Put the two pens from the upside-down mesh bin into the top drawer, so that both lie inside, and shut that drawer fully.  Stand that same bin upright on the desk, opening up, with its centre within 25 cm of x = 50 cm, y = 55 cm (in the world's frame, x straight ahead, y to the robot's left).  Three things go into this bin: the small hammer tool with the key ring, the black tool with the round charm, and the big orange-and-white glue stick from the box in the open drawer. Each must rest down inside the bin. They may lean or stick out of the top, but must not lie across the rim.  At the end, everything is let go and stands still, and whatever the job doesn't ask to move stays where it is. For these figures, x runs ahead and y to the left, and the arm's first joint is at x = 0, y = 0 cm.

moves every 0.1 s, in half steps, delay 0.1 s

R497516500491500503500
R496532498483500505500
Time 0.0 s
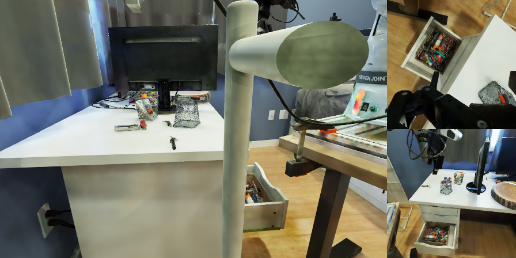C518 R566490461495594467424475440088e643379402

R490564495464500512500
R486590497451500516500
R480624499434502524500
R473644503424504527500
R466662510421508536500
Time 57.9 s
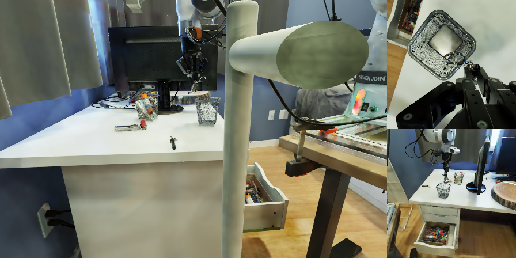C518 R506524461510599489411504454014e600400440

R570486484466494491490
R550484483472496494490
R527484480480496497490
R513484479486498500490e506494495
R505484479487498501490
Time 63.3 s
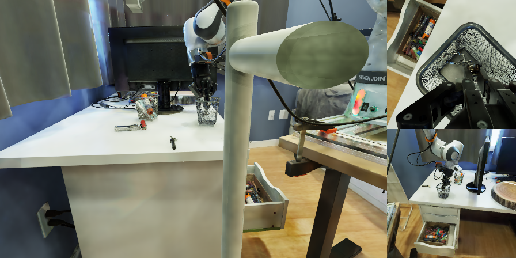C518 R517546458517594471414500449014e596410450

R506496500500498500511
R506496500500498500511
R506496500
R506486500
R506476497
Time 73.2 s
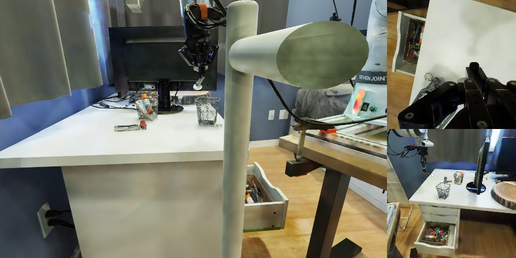C518 R511515423513599496407511464009e605389418

R532506621444480487491
R517504602447482490491
R506504591451484491491
R499504572456486494491
R494502561461488496491
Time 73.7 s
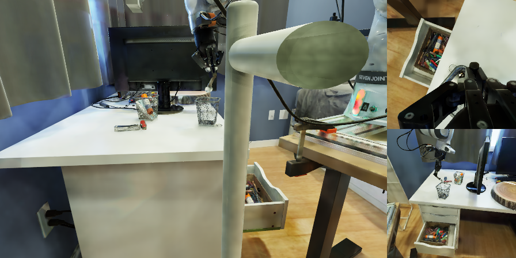C518 R522516448523593473412508453009e605393431

R489500544465492498491
R486498532470494498491
R483496516477496499491e472536532
R481496504482496501491e477526519
R480494494484496501491
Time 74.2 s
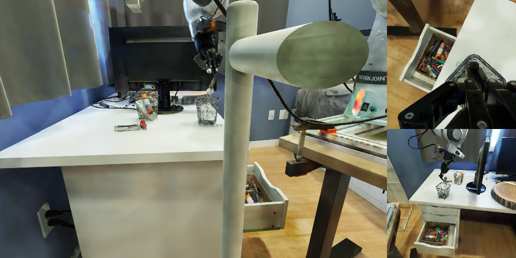C518 R524517458526589462414504450009e602398439

R482492490487496501491
R483492488487496501491
R485494490487498501491
R487496495490498501491
R490500501494500500491
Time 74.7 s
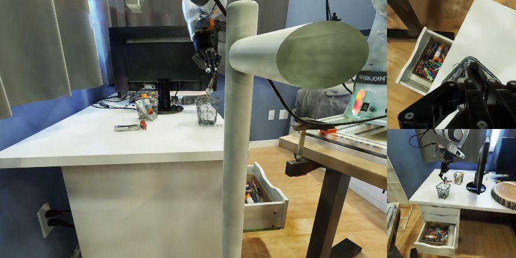C518 R523517456526587459414501448009e600400440

R493502501
hold
hold
hold
R503496500
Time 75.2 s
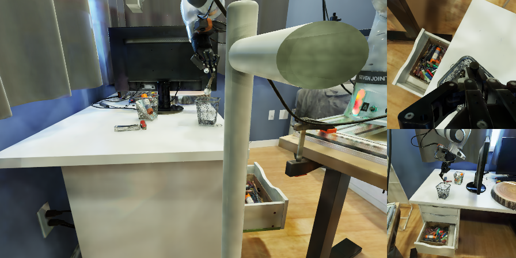C518 R521517456526586457415500448009e599402441

R503496500
R503496500
R504498499
R504498499
R504498499
R504512499
R504526499
R504548499500498500491
R503570497
R501582499
R499588501
R498582504503496503491
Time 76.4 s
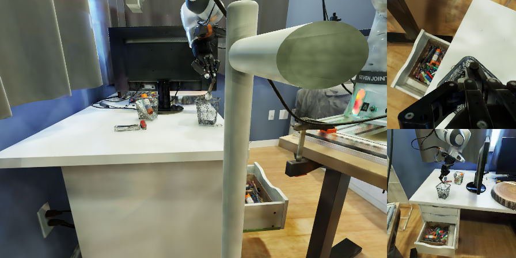C518 R522523456527585456414500449009e597404443

R497574506506494503491
R498566507506494503491
R498560507506494503491
R498556507506494503491
R498554510506496503491
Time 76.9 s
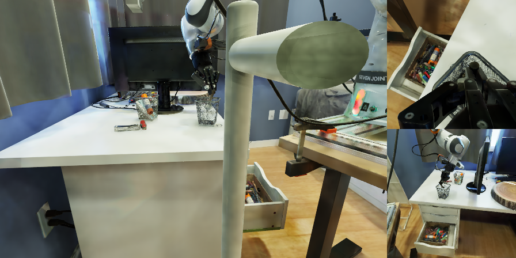C518 R522534455527585455414500449009e594408445

R498550510506496503491
R498548510506496503491
R497542508506494503491
R497538508506494503491
R495530510506494503491
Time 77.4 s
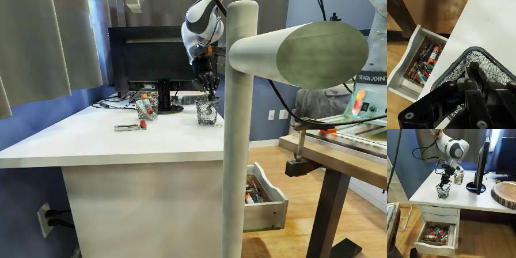C518 R522539455527585455414500449009e593411447

R495524510506494503491
R494520511507494504491
R494518511507494504491
R494518511506496503491
R497516506
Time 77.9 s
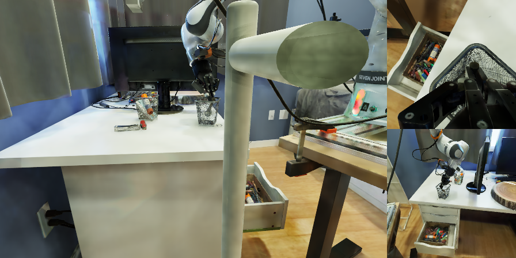C518 R522541456527586456415501448009e592411447

R500512503
R499506501
hold
hold
hold
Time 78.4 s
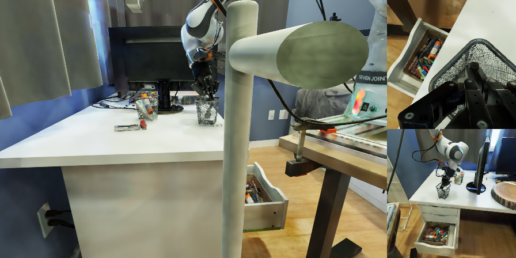C518 R522543456527586458415501447009e592412447

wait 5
R499496499499500501514
R501498499499500501512
R501498499500500500512
hold
R501486499
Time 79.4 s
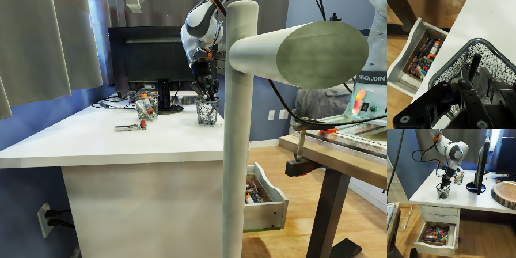C518 R522543456527586458415501447022e592412447

R501474499
R507446499
R517424498
R568432491507504496500
R618452485514506495500
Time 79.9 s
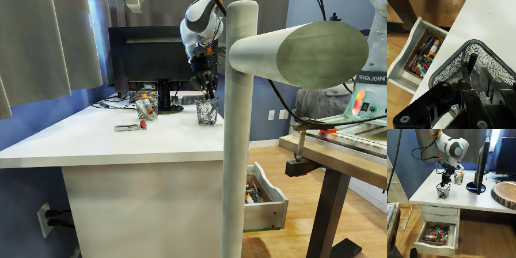C518 R521537457526587459416500446022e594409445

R668476474521510491500
R696494472529512490500
R710510472531514490500
R713516472533514491500
R693548475527518494500
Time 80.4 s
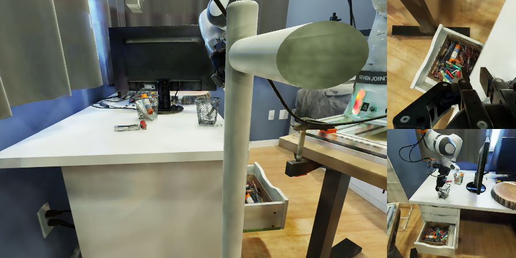C518 R546535454529590468414510450022e605395437

R670576477519520496500
R615618482506524500500
R567650486494524503500
R527674491489526505500
R506692492483526508500
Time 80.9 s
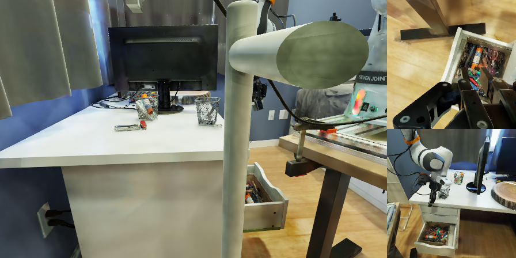C518 R570551451526592472410513459022e610393437

R495702491481526509500
R489704494480526511500
R486706497484526512500
R484706498485526514500e463694612
R486698497488526514500
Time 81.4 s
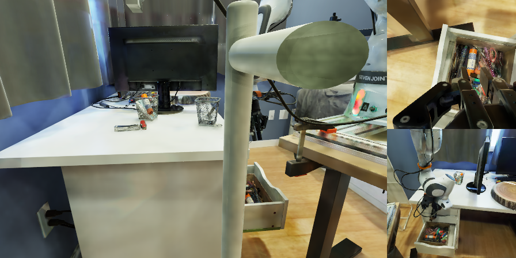C518 R570584449516591461404504472022e599417458

R486692497490524512500
R487674498493522513500
R487658498493520513500
R486632497495518513500
R483614497497518511500
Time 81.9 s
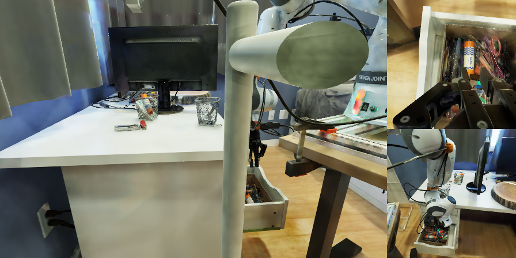C518 R570614449505590456402497482022e598446471

R486590497497516508500
R486572497496512507500
R489548497497510506500
R490530498498508504500
R493518496497506503500
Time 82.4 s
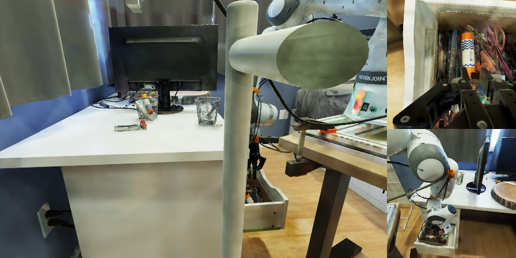C518 R569627449499589455401492488022e600460475

R496510496499506501500
R497508494
R499508493
R502508493
R502508496
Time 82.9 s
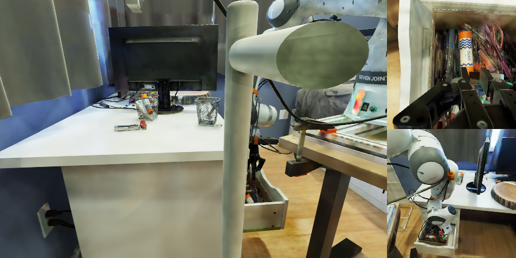C518 R568628448498589454401492489022e601462475

R501506499
hold
hold
hold
hold
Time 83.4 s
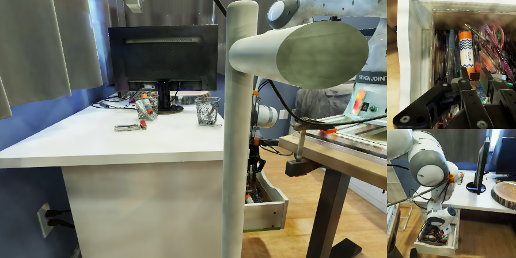C518 R568629448497589454401491491022e601463475

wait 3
R500508489500498500514
R498518477500498500514
R497530465500496500510
R496540457
R494546456
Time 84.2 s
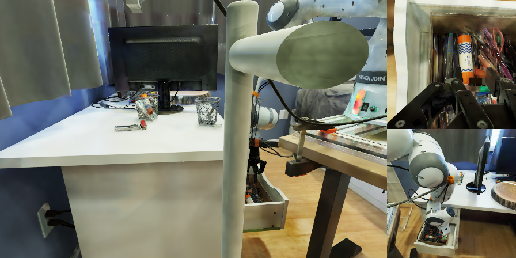C518 R568631445496588454401491490035e601465475

R493546460
R492546469501496499500
R494546476
R495544486
R496544493
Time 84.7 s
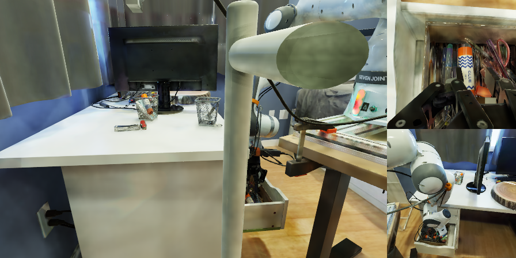C518 R567638438497588453401491489035e599472472

R497542497
R499540501
R500538503
R500538503
R501536501
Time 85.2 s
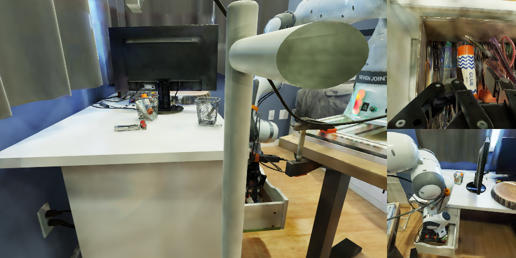C518 R566643437496588453401490490035e598478471

R503532500
R504528502503496497500
R506524500502494496500
R506518503502494496500
R507512502502494496500
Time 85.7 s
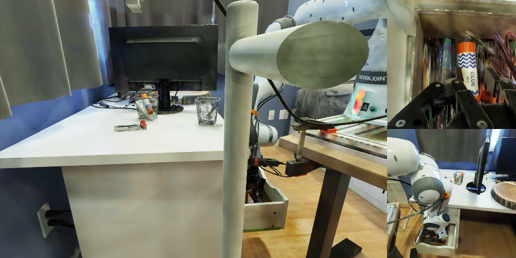C518 R566648437496589454401490490035e598482470

R508508503502496496500
R510508502
R510508502
R508506500
R507504499
R506504497
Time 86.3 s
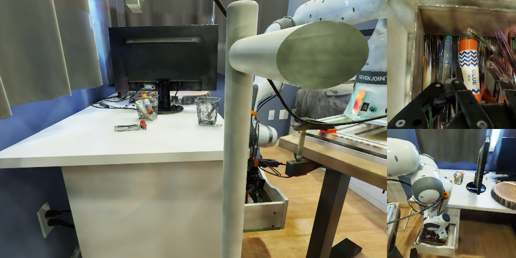C518 R566648438496589455401490489035e598483469

R506504497
R506504497
R506504497
R506504497
R506504497
R506504497
R506504497
R506504497
R506504497499498499465
R506504497500498497465
R506504497499498499469
R499500496499500499477
R499500496499500499477
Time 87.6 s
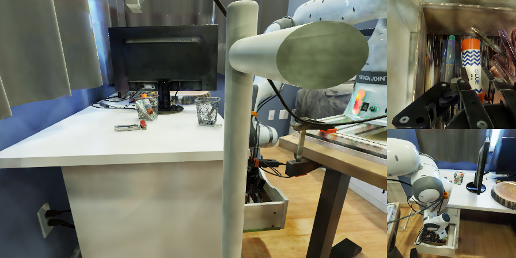C518 R567649438497589455401491488024e597483469

R499500496499500499477
R499492496
R500482497
R500472497
R500462497
R500442497
R500424497
R501390499
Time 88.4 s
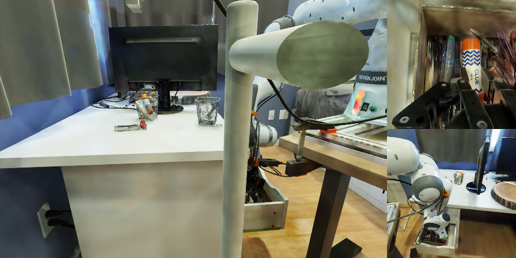C518 R566647437498589454401491487024e597480469

R501364499
R504334502504506496490
R507312502507512493490
R514290503515520486490
R521276505520528481490
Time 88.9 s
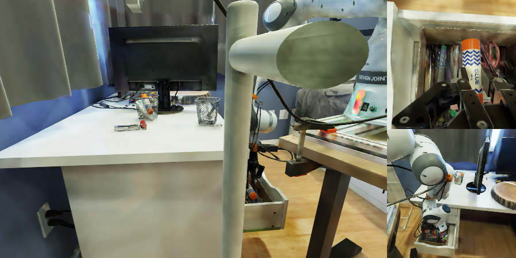C518 R564629438499589455401493489024e595462470

R527268505526532475490
R528264504530532474490e474238370
R532264505532534473490e489240337
R537266510535534473490
R541268508533536474490
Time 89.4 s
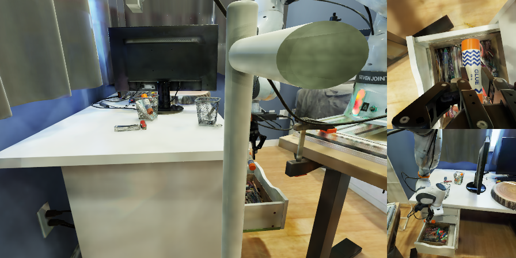C518 R562595440504595468401507508024e590426455

R541268508533536477490
R541270505532538481490
R541272503530540482490
R542278498530540485490
R545284496529540487490
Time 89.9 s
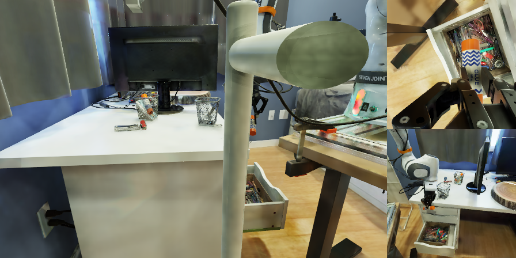C518 R562557444514598488406518530024e600394423

R524298502530544491490
R500312508536546494490
R448362527538546497490
R403408542540546496490
R371460550538542494490
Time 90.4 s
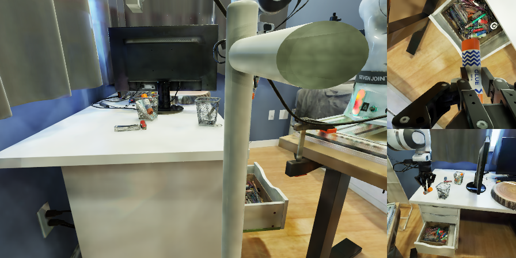C518 R558523447520598506419513557024e627381413

R357500558536538491490
R361526557530532491490
R370538557526528489490
R388536553521524491490
R402528548520520492490
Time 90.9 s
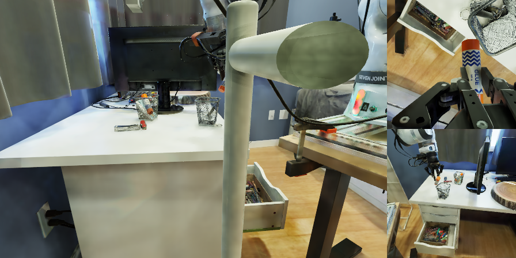C518 R533519455524595521434500575024e610386413

R425520540516516493490
R442514532511512495490
R467508523507508496490
R484504518503504497490
R498502513
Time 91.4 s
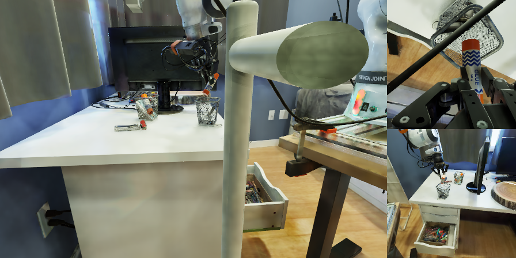C518 R520523460528592527440495580024e596393414

R507500510
R508500509
R511500509
R508500509
R507500507
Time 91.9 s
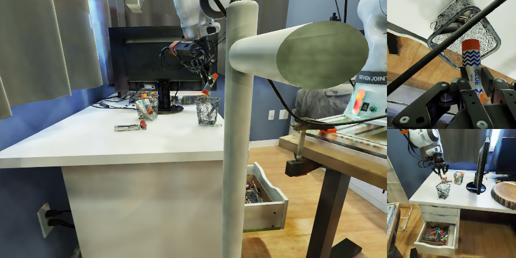C518 R519523460529592527440495580024e595394414

R504500504
hold
hold
hold
hold
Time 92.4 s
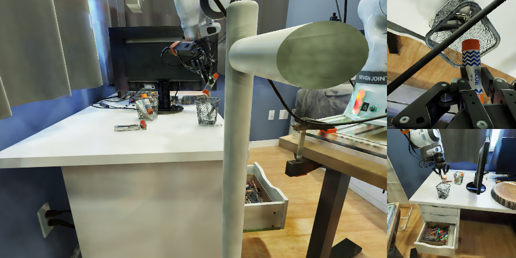C518 R520523462529592527441495581024e595394414

hold
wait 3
R503514500
R503530500
R503552500500498500490
R501570499
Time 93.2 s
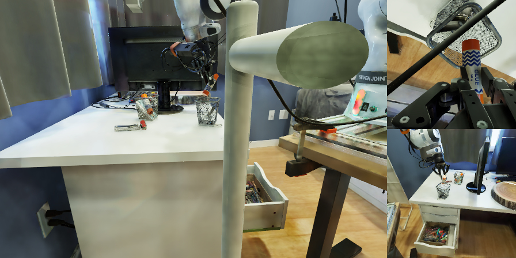C518 R520524461530591527441496580024e594395415

R499576499501496501490
R497576500
R494568500
R493560501501500507490
R491552503501500507490
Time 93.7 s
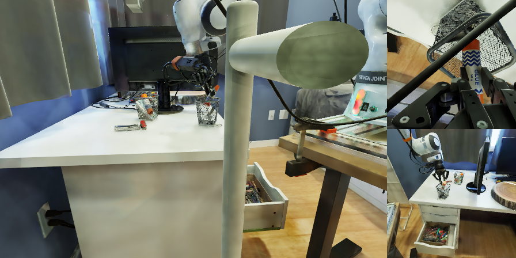C518 R521536461531591528438497579024e589399415

R491548503501502507490
R493542501503502506490
R493540501503502506490
R492534500503502506490
R490530501503504506490
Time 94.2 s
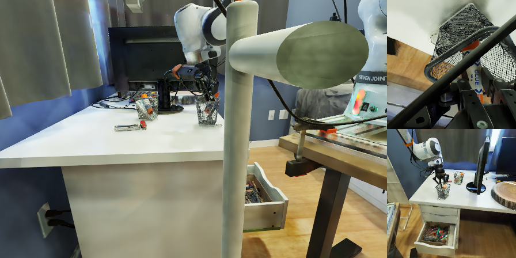C518 R521543461531591528438497578024e586402416

R490522501503504506490
R489516502503504506490
R489512502503502506490
R489510502503502506490
R489510502503502506490
R489510502503502506490
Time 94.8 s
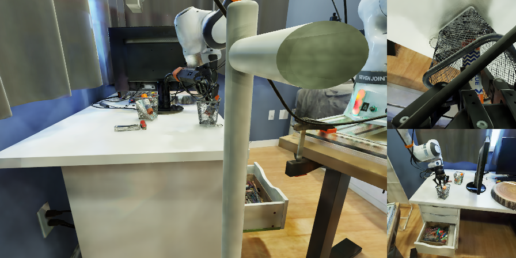C518 R522545461531591528438497579024e585403416

R491510503
R494506503
R497502503
hold
R500498503
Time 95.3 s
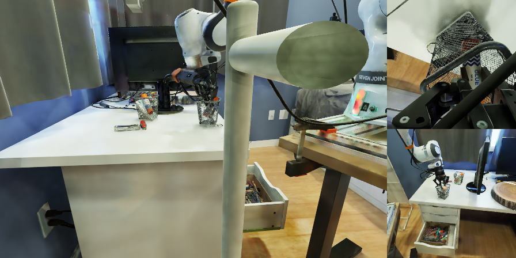C518 R520546461529592528439495579024e584404416

hold
hold
hold
R499498499500500500514
R499498499500500500511
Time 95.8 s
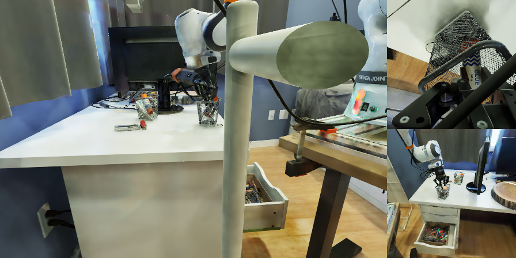C518 R520546461529591528439495579024e584404416

R500498500500500500511
hold
R500488500
R501478499
R501456499
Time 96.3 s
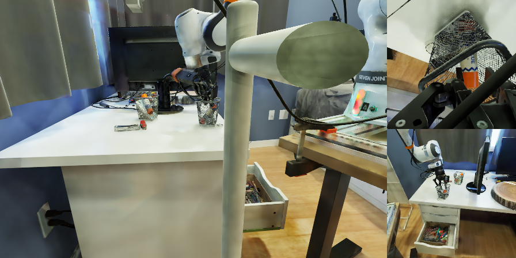C518 R520546461529591529439494579035e585403416

R503434497
R510410499490500507500
R518394499483500514500
R534400501468500525500
R547410500457500536500
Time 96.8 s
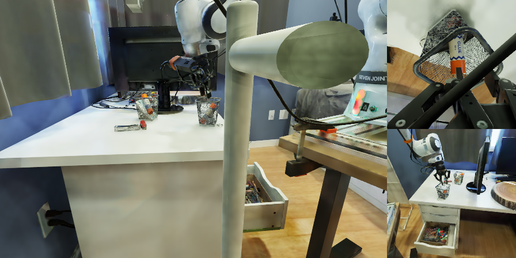C518 R517535463523593527440492579035e590399416

R550428497454498541500
R550440494456498541500
R544450489464496537500
R536458483468496533500
R527466480474496528500
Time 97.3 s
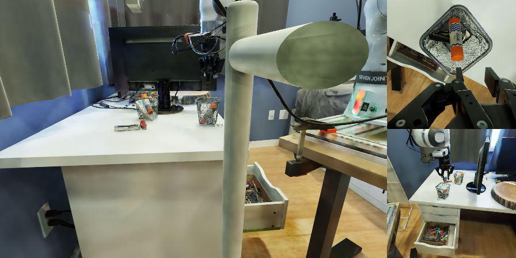C518 R522523466501600503442498582035e606389420

R522472482478496523500
R517480484487496515500
R513488485493496510500
R510492482494496505500
R508496482494498505500
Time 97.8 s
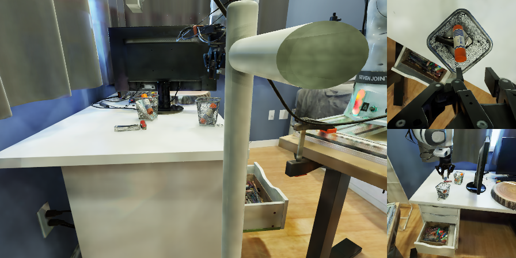C518 R524519466491599494442500581035e612386420

R508496485496498504500
R509496486496498504500
R510494490
R507494493
R504496496
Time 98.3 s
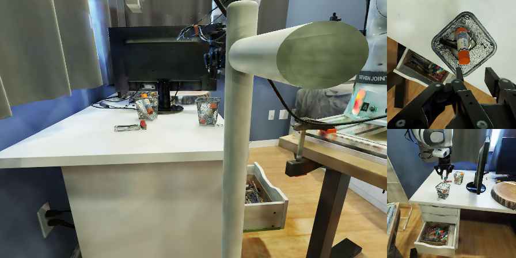C518 R525519464490599492441501581035e613385420

hold
hold
hold
hold
R497502503
R497502503
R497502503
R497502503
R497502503
R497502503
R497502503
R497502503
R497502503
R497502503
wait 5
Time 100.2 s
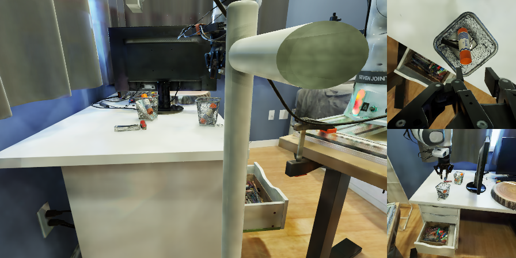C518 R525519464489599491441501581035e614385420

hold
